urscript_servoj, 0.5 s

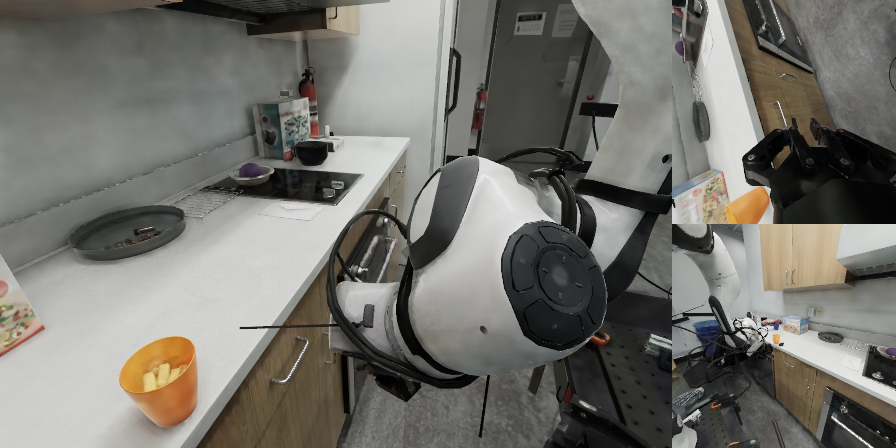R joints 7 18 19 -137 -86 140 35, 506 146 198, 50 -39 -77, -74 28 -62, 29. Camera 382 468 577, 37 -82 -44, -92 -40 -4
servoj([0.1159, 0.3168, 0.3283, -2.3929, -1.5043, 2.4384, 0.6098])
rq_move(172)

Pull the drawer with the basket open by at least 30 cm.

servoj([0.1857, 0.5611, 0.2606, -2.2215, -1.8228, 2.3206, 0.7190])
rq_move(174)
